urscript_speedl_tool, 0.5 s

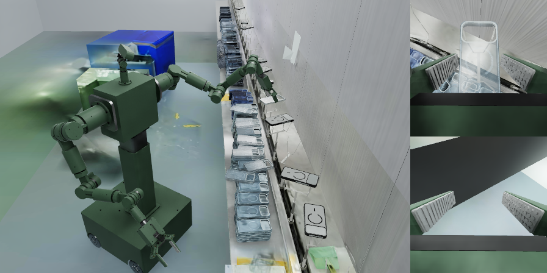R -150 1322 993, 62 66 -42, -56 0 -83, 85. L 445 961 1963, 46 86 20, 41 -1 -91, 80. Base. Head 59 28. Camera 1293, 0 54 84, 100 0 0

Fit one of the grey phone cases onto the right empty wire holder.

speedl(in_tool([0.000, 0.000, 0.000, 0.00, 0.00, 0.00]), a=5) # right
rq_move(0) # right
speedl(in_tool([-0.001, -0.001, 0.001, -0.01, -0.01, 0.00]), a=5) # left
rq_move(0) # left
set_base([0.000, 0.000, 0.000])
set_head([0.00, 0.00])
